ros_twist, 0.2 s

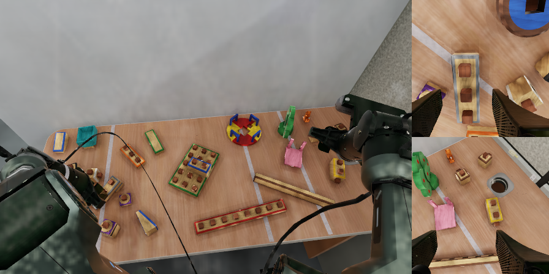R 242 -309 200, 44 -29 -85, -55 -84 0, 60. L 262 303 56, 18 -17 -97, 68 73 -1, 52. Camera -31 33 657, 59 -6 -80, -10 -100 0

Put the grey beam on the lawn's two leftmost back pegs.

right_twist: {linear: {x: 0.000, y: 0.000, z: 0.000}, angular: {x: 0.00, y: 0.00, z: 0.00}}
right_gripper: {position: 0.060}
left_twist: {linear: {x: 0.005, y: -0.018, z: -0.055}, angular: {x: 0.04, y: 0.04, z: 0.05}}
left_gripper: {position: 0.054}
